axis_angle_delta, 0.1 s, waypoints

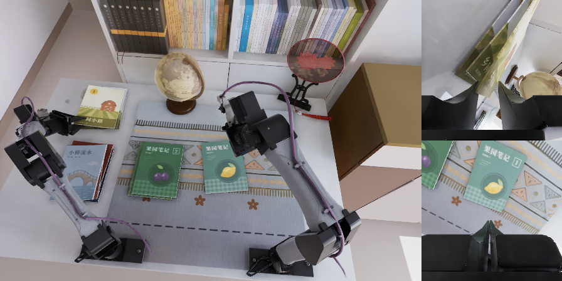R 287 -102 263, 43 26 -86, 52 -85 0, 0. L 481 533 44, 76 -30 -58, 56 -15 81, 29. Camera -100 -35 966, 50 2 -87, 7 -100 2

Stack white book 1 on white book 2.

right position: 0.0 0.0 0.0; rotation: -0.98 -0.15 -0.14 0.5
left position: -2.4 -0.3 -0.1; rotation: 0.99 0.07 -0.12 2.6; gripper: 3.0
